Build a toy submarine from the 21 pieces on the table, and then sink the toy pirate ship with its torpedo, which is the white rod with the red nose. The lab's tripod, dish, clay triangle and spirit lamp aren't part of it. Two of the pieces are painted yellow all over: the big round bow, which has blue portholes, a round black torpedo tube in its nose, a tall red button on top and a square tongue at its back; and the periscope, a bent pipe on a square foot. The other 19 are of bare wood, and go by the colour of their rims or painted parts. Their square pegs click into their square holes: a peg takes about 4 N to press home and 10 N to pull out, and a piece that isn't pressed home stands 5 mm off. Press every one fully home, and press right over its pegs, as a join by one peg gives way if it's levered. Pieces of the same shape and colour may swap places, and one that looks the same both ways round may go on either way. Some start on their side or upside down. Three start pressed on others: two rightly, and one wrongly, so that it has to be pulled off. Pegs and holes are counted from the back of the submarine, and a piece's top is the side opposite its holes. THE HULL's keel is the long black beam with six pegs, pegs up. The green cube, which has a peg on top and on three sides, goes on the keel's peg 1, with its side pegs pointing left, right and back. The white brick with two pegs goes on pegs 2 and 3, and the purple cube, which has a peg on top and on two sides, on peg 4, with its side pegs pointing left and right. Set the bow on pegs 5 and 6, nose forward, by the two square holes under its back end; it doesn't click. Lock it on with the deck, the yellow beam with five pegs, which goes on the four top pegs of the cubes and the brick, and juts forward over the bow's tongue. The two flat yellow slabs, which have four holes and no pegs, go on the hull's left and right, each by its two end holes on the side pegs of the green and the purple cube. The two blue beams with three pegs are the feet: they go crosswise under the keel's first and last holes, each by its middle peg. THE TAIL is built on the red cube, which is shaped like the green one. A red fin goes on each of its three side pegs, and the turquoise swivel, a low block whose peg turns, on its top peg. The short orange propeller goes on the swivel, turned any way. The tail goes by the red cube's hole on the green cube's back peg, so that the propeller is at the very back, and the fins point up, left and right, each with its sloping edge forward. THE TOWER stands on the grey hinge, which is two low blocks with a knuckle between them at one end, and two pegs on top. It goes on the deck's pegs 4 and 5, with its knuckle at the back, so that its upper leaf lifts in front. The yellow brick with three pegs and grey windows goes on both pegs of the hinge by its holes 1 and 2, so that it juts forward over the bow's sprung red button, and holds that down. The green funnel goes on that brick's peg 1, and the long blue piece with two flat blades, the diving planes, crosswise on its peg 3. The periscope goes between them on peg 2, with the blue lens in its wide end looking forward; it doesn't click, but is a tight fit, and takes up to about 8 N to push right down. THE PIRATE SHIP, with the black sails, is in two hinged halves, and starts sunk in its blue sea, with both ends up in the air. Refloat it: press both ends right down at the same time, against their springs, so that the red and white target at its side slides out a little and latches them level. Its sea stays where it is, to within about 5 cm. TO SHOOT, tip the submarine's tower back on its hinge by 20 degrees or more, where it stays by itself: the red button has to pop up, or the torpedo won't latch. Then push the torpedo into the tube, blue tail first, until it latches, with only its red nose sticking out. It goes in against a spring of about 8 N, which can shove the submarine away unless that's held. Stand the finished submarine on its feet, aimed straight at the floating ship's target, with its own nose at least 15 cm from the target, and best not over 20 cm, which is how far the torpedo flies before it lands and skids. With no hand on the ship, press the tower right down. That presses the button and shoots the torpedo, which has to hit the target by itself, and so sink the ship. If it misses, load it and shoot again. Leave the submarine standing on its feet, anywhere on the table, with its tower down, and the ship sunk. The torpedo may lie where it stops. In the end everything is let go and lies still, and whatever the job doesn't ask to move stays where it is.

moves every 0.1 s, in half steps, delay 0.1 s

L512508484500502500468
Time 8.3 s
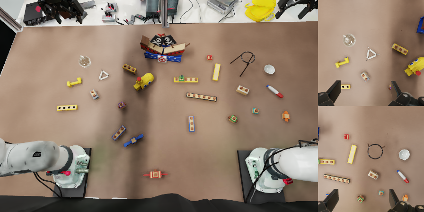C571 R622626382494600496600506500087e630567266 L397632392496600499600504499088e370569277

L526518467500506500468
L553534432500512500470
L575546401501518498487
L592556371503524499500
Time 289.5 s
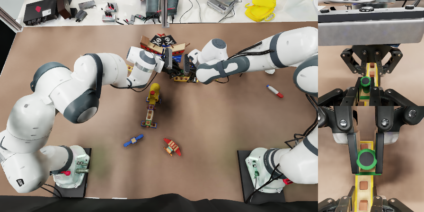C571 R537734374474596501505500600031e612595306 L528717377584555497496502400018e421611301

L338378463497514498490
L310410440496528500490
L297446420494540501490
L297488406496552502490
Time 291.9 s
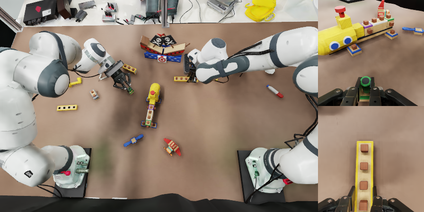C571 R537734374474597500505501600031e611595306 L444728354557556440428498430018e395602313

L500490493
L502490494
L502492494
L500494496
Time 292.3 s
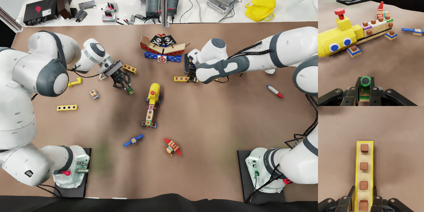C571 R537734374474597500505501600031e611596306 L444727354558555440428500431018e394602314

L498498496
L498500496
L498502496
L498502496
L499506494498498499490
L499508494497498498490
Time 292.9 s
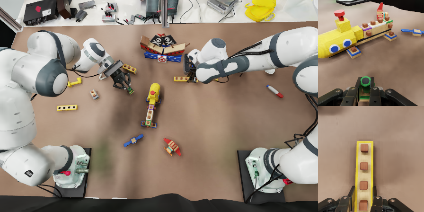C571 R537734374474597500505501600031e611596306 L444727353558555440428500431018e394601313

L499510497
L500510500
L501512503e484508514
L502514504e480510516
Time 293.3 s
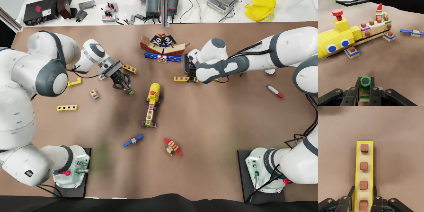C571 R537734374474597500505501600031e611596306 L443727352558554439428499431018e394601314

L501516506
L501518510
L501518510
L502518511
